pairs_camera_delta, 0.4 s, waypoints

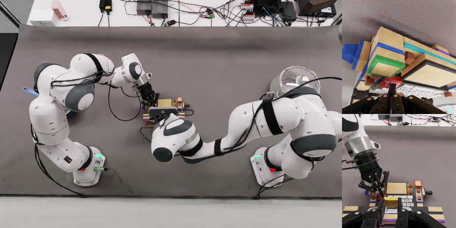R -36 -7 1003, -2 -43 90, 100 -4 1, 24. L -98 -37 1234, 40 80 45, 85 -51 16, 1. Camera 1214, -1 -34 -94

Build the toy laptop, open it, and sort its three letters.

R: position x=+0 y=+1 z=+6 rotation rx=-0.3 ry=+0.2 rz=-0.1 grip=-24 | L: position x=-3 y=+9 z=+11 rotation rx=-0.6 ry=-0.5 rz=+0.4 grip=-1
